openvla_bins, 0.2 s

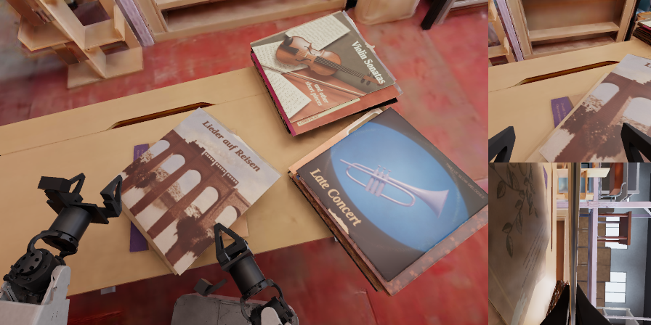R -55 148 629, -53 -73 44, -14 -44 -89, 4. L -322 38 623, 14 -72 68, 99 7 -13, 89. Camera 725, -10 -38 -92

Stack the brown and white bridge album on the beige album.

111 127 134 126 126 124 0 128 128 128 128 128 128 253
